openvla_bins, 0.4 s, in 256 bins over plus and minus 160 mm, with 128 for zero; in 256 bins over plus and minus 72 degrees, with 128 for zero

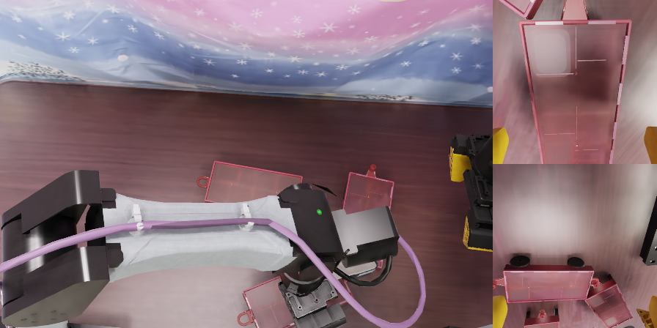R 292 56 702, -11 60 79, -8 79 -61, 92. L 77 175 748, 7 46 89, 38 81 -45, 93. Camera 827, 0 -45 -90

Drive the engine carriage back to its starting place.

128 128 128 128 128 128 255 128 137 146 127 124 130 255
